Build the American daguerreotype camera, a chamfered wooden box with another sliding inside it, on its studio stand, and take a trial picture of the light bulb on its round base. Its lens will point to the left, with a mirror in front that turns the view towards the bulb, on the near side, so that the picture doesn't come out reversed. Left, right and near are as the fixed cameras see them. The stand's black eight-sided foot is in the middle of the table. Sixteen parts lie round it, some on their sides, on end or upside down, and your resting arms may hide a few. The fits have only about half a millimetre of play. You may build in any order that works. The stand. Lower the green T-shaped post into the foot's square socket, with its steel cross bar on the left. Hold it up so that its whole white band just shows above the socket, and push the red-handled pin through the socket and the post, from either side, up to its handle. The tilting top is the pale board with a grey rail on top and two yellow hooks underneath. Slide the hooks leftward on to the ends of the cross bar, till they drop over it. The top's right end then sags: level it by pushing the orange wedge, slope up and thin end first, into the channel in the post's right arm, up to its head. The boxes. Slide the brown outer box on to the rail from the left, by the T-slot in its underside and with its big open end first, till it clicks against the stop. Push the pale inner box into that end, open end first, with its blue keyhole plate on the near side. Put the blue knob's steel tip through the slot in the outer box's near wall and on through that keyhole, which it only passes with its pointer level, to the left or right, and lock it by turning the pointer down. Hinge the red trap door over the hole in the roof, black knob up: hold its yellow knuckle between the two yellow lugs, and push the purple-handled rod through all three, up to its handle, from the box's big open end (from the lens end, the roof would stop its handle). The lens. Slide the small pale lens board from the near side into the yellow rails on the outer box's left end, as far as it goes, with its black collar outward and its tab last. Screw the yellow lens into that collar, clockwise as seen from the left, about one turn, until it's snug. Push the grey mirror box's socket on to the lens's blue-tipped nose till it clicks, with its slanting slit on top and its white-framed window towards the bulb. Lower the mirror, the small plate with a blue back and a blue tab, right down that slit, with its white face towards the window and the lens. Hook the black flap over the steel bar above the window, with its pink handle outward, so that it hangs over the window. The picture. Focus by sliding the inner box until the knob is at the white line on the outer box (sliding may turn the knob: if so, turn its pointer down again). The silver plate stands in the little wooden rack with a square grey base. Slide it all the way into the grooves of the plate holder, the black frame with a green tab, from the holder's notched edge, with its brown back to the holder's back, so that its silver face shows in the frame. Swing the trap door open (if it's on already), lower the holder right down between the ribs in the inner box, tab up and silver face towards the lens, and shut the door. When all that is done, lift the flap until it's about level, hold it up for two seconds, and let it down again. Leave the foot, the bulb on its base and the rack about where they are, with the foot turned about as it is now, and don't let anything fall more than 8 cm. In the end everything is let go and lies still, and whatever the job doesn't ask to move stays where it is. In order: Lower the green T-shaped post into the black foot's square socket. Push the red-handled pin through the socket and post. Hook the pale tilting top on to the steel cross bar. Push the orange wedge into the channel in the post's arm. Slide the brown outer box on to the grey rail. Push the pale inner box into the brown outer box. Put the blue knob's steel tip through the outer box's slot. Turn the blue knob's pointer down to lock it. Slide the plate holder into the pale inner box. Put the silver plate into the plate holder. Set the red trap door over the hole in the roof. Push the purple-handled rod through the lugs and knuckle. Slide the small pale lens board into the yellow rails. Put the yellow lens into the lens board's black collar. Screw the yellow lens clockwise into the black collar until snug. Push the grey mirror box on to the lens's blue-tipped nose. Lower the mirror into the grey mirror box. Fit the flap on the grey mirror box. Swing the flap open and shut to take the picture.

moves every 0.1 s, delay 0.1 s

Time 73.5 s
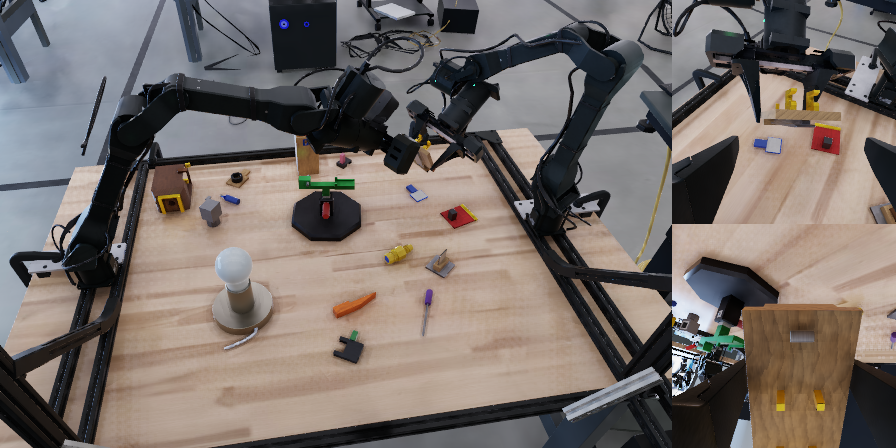C544 R542649454436560451571521433060 L528627441568550553562499421079

R499494496494503500490
R499494496495503500490
R499495497496502500490
R499496498496502499490
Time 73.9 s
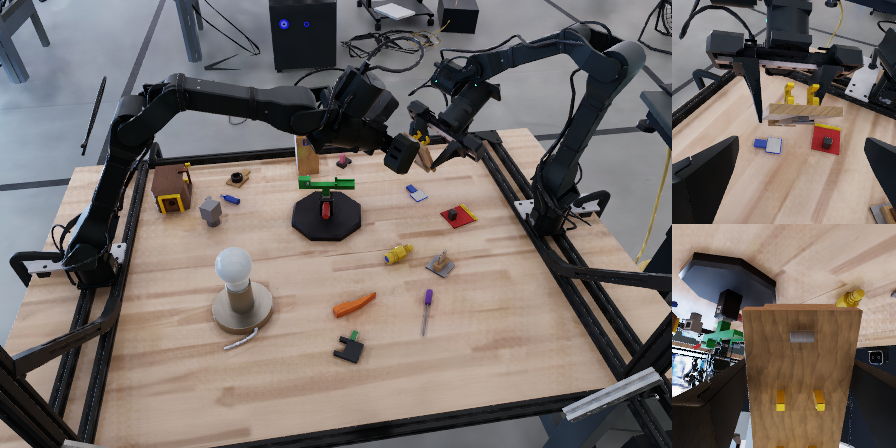C544 R541647453435556450568514428060 L528627441568550553562499421079

R499496497495502500490
R498495497494503500490
R499495496494503499490
R499495497495503499490
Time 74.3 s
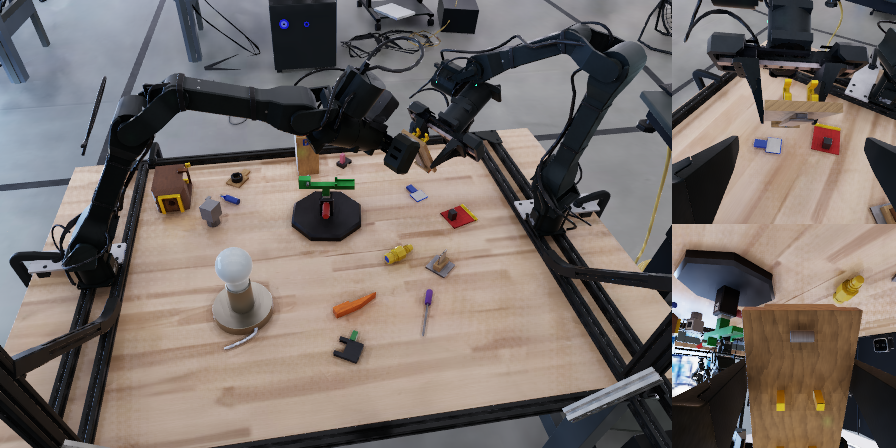C544 R541645451433553448565508424060 L528627441568550553562499421079

R499495497495502500490
R499496497496502500490
R499495498496502500490
R500495497496502499490
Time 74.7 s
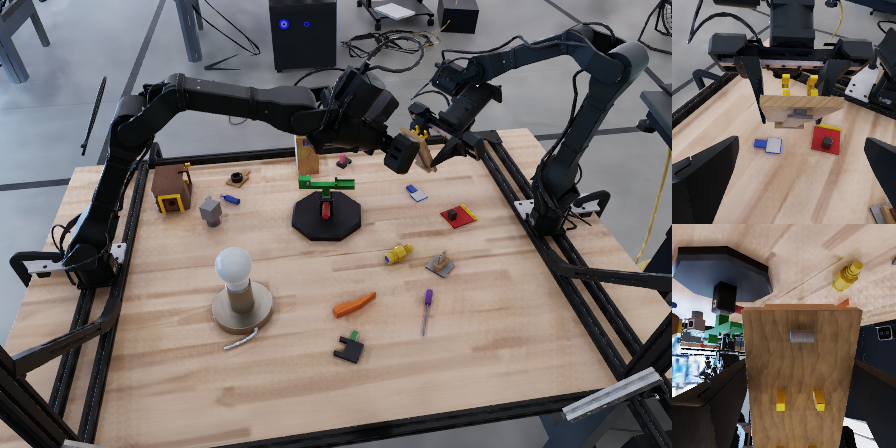C544 R541644450432551447563503423060 L528627441568550553562499421079

R499495498497501500490
R499497499
R499498500
hold
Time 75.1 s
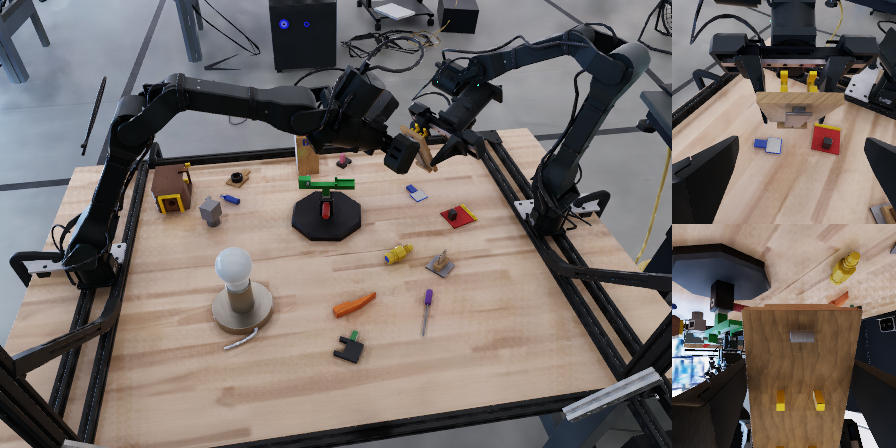C544 R540643450432550446562499421060 L528627441568550553562499421079

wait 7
L502502502
L504504503
L509508507
L514510510500500498500
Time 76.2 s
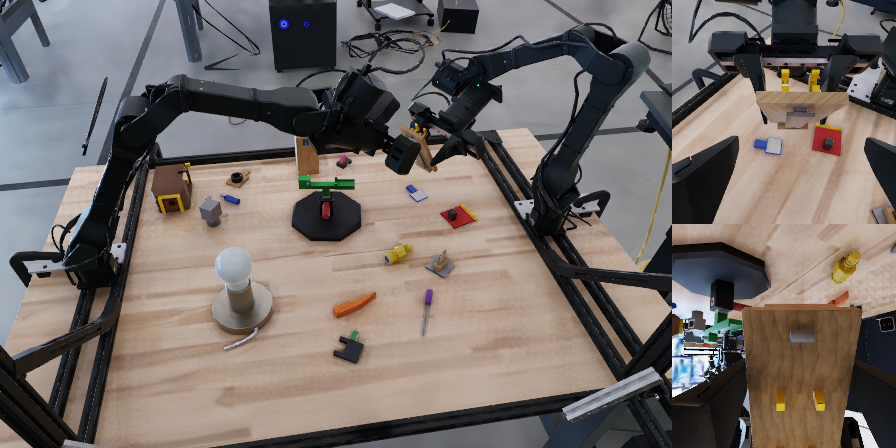C544 R540643450432550446562500421060 L529629442568550553562499421079

L517512512
L516510512
L512507509
L510505507
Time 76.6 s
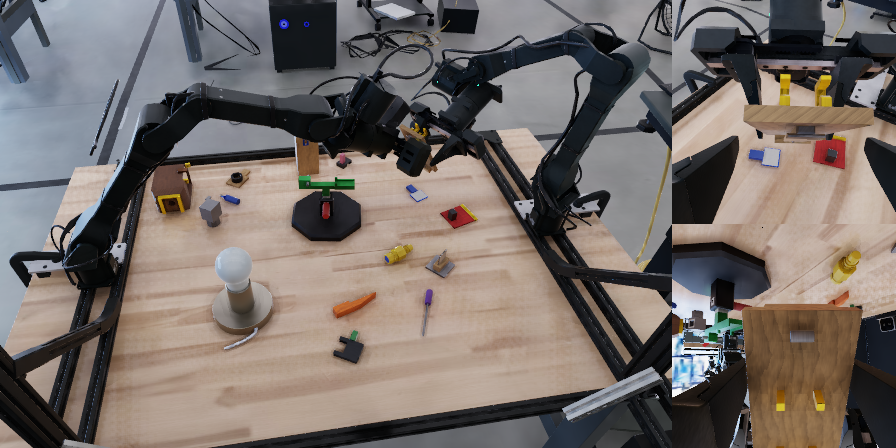C544 R540643450432549446562500421060 L535633446569549553562498422079

L509506506
L508505505
L507504505
L504502502
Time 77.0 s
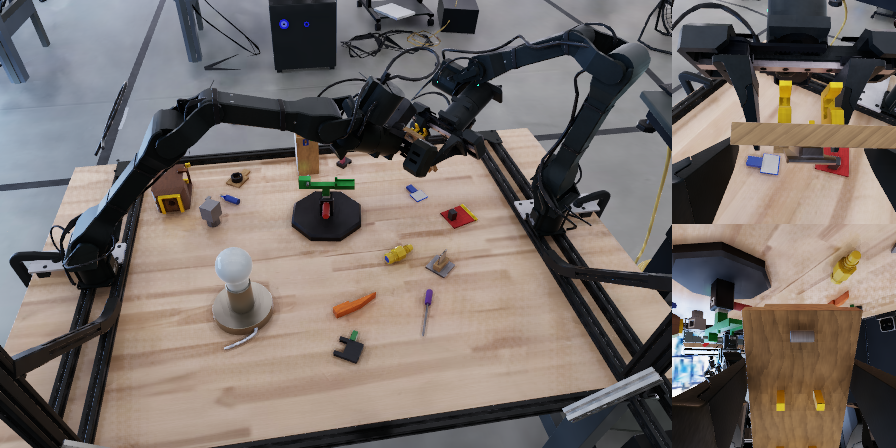C544 R540643450432549446562500421060 L539635449569549553562498422079

L503502502
L503502502
L503502504
L504503503
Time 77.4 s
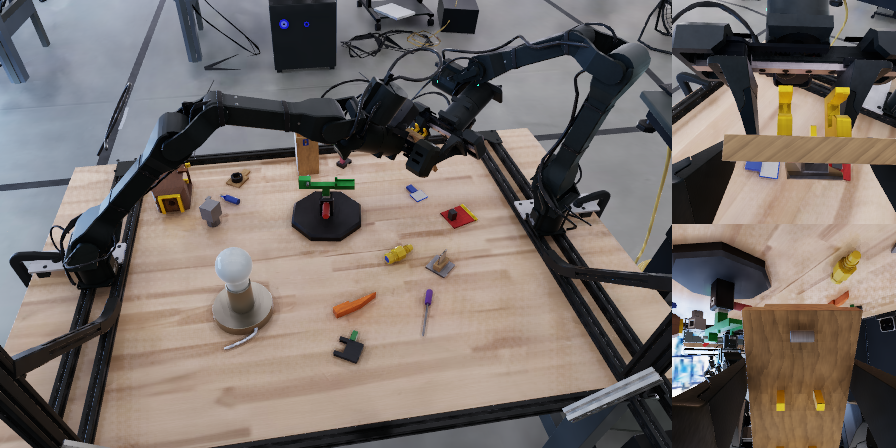C544 R540643450432549446562500421060 L540636450569549553562498422079

L504501502
L503502501500500500460
L502501501500500500460
L501500501500500500460
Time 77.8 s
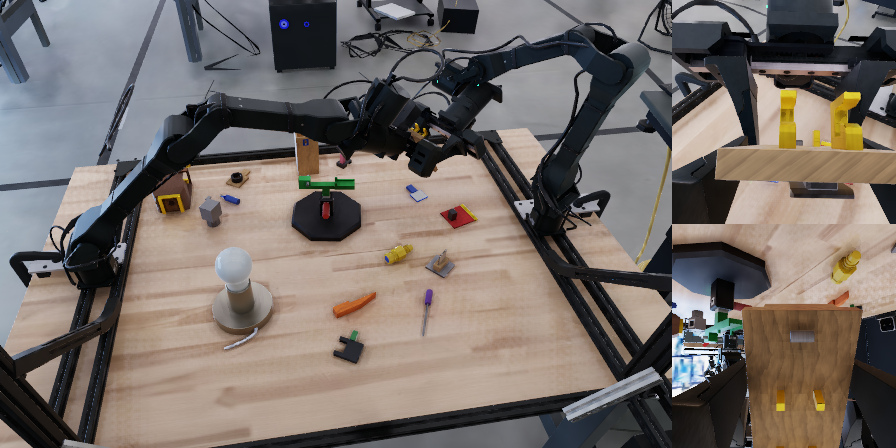C544 R540643450432549446562500421060 L541637451569549553562498422060

L501500499500501500460
L500500499500500500460
L500500500500500500460
hold
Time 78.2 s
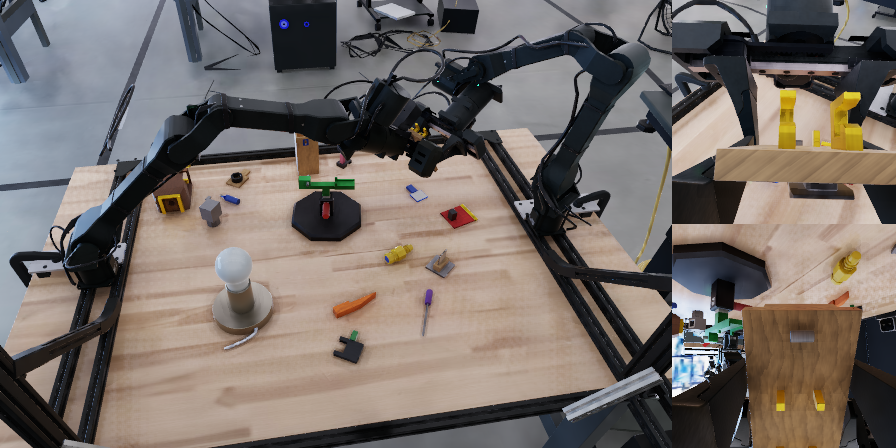C544 R540643450432550446562500421060 L541637451569549553562498422060

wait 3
R500500500500500500520
R500499500500500500520
R500500500499500500518
hold
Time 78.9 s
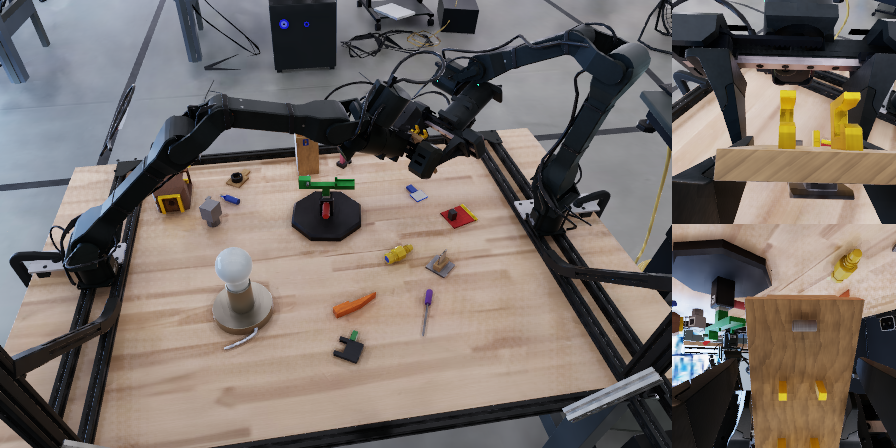C544 R540643450432549446562500422078 L541638451569550553562498422060

L500498500
hold
hold
R502501500
R502499501 L500498500
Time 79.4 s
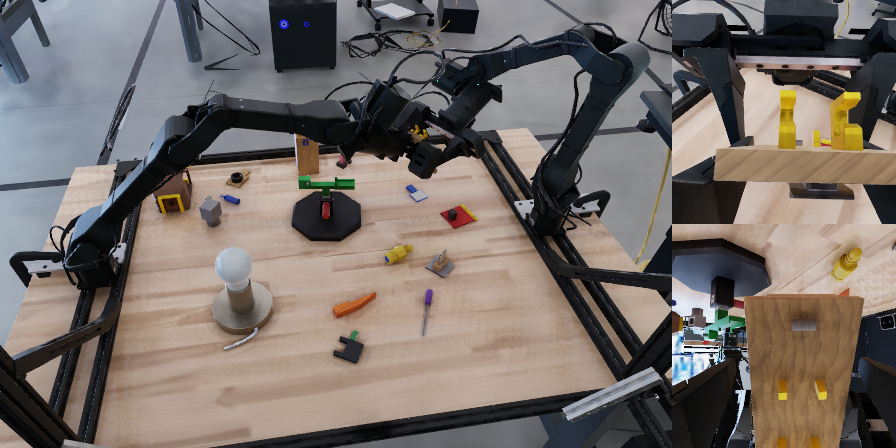C544 R540643450431549446562500421078 L541638451569550553562498422060

R506496504
R509494507
R508494507
R509495505 L500501500
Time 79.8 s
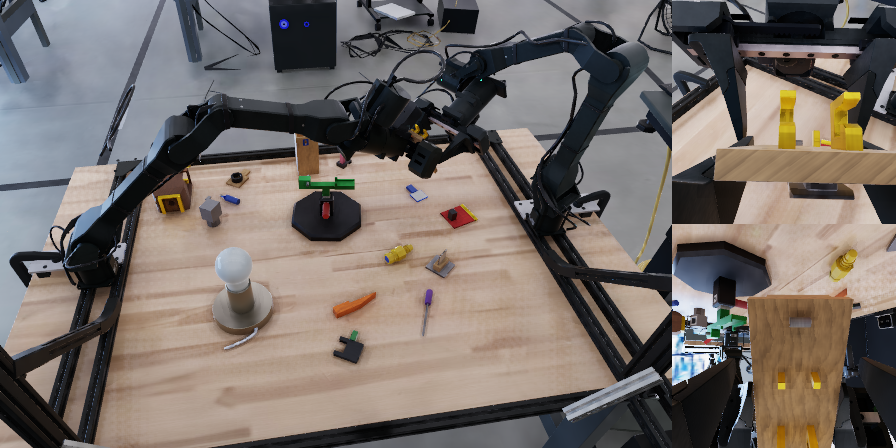C544 R543641452432549446562500422078 L541638451569550553562498422060

R511495504501500499500 L499499501499499500490
R514495504
R514495504 L499499500498499499490
R509496503
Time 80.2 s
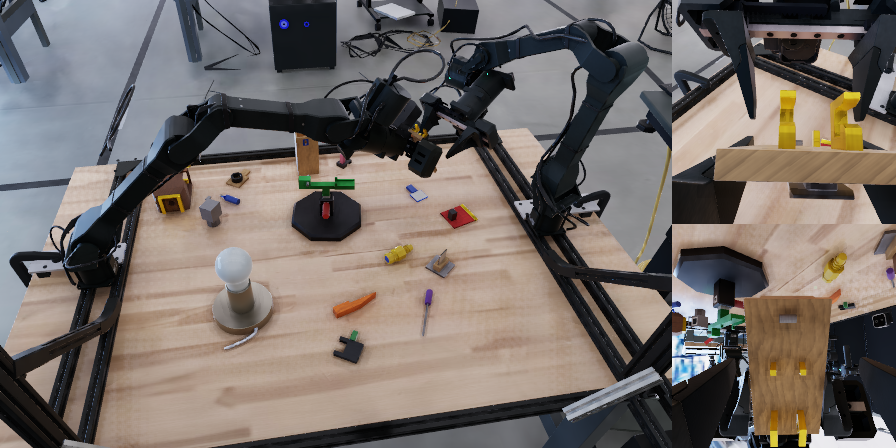C544 R548639453432549446562499421078 L541637451568550553562497422060

R510498498 L498500500497499499490
R512500496 L498498499496498499490
R515501496 L497497500495498499490
R515500495 L497496500495498498490
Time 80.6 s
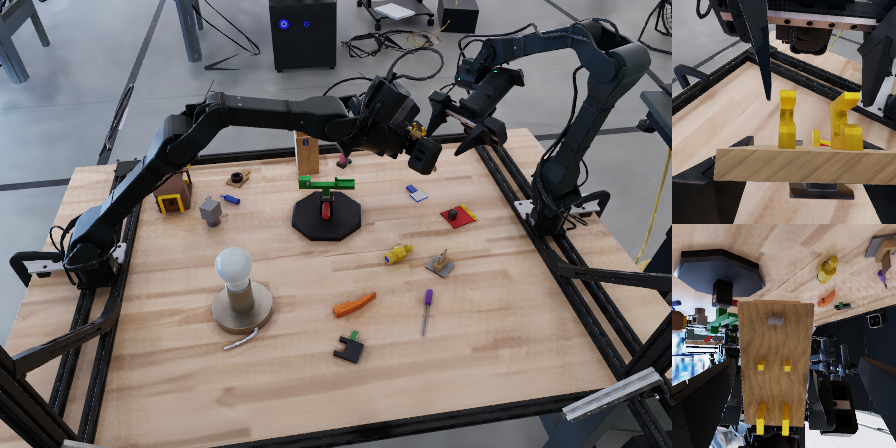C544 R552638453432549446562500421078 L540637451568552552564493424060

R514499495 L497498500495498498490
R514500495 L496497500495497498490
R514501495 L495498499492496498490
R514501494 L493495500488494497490
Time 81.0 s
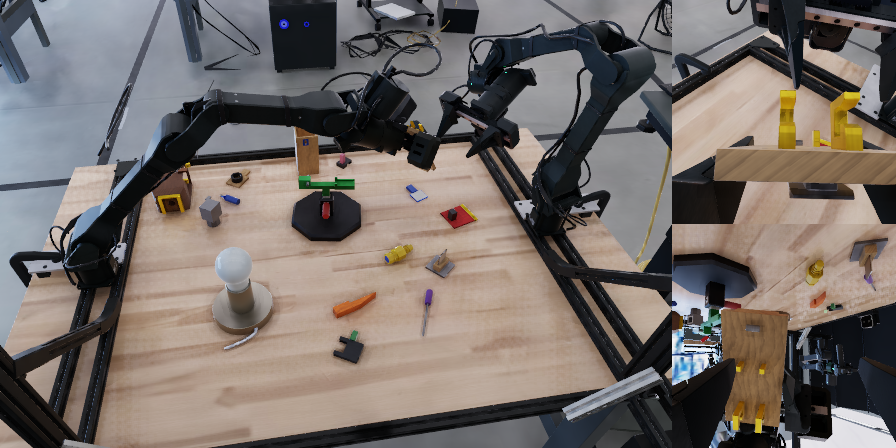C544 R558638451432549446562500421078 L539636450567554551567485427060

R512500495 L493495500489494496490
R506500497 L492496499487493495490
L490497498485492495490
L489497499482491495490
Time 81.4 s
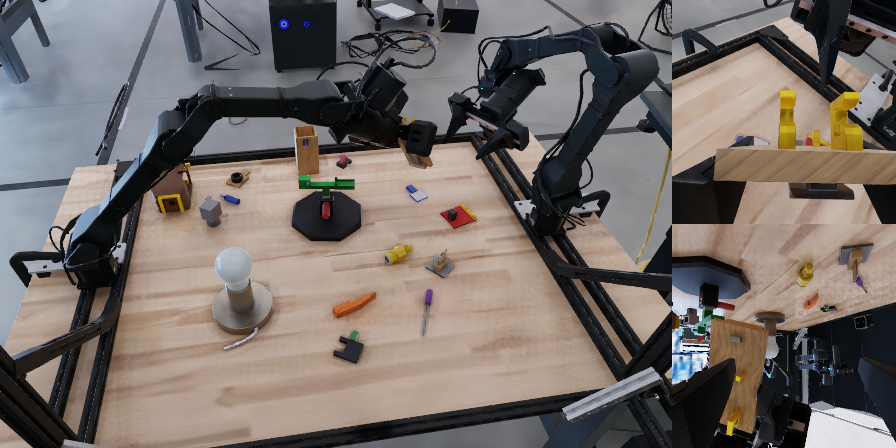C544 R561638450432549446562501422078 L536634450565558549572471437060

L490496498482491494490
L489496499483491494490
L489498499483491494490
L489500499483492495490
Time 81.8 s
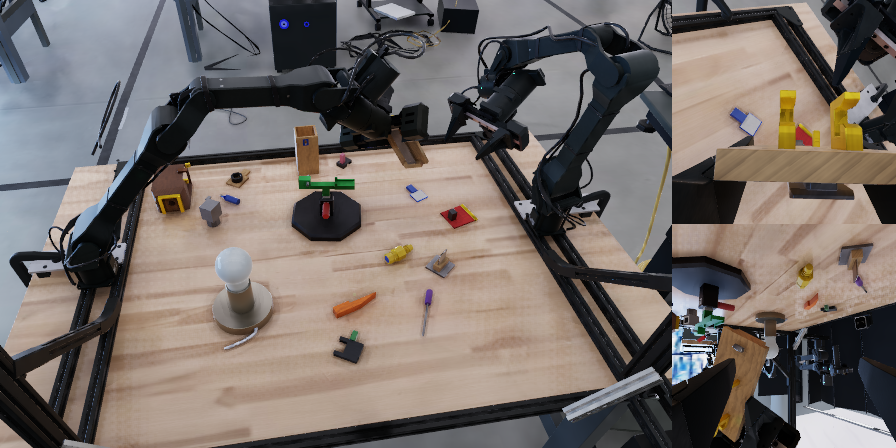C544 R561638450432549446562501422078 L531632450564564543576452456060

L489500499482492495490
L489500499482491494490
L490500499483491494490
L490502498483491495490
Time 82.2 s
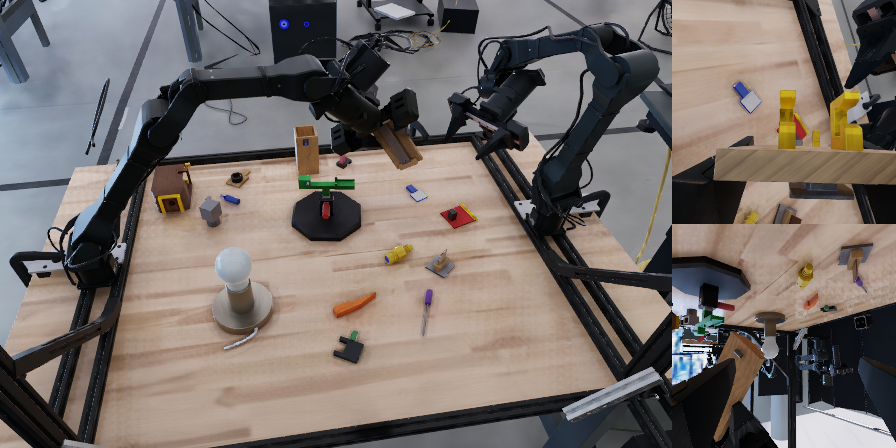C544 R561638450432549446562501422078 L527632449564568535576439480060

L490501498482491495490
L489502498482491494490
L489502498482491494490
L489502499483491494490
